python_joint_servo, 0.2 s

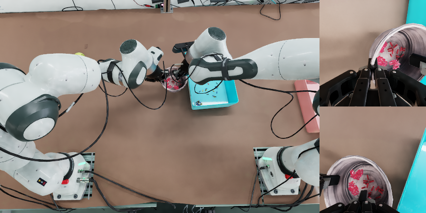R joints 30 22 16 -118 19 151 8, 426 -37 127, -2 34 -94, 34 -88 -33, 2. L joints -33 21 -13 -124 -24 158 -28, 418 47 113, 2 -35 -94, 6 -93 35, 6. Camera -20 55 1069, 30 1 -96, -3 -100 -2
right.servo_j([0.525, 0.380, 0.280, -2.062, 0.330, 2.633, 0.148])
right.gripper.move(0.002)
left.servo_j([-0.574, 0.363, -0.235, -2.159, -0.413, 2.754, -0.496])
left.gripper.move(0.006)

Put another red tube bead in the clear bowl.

right.servo_j([0.525, 0.375, 0.280, -2.073, 0.330, 2.639, 0.149])
right.gripper.move(0.000)
left.gripper.move(0.000)
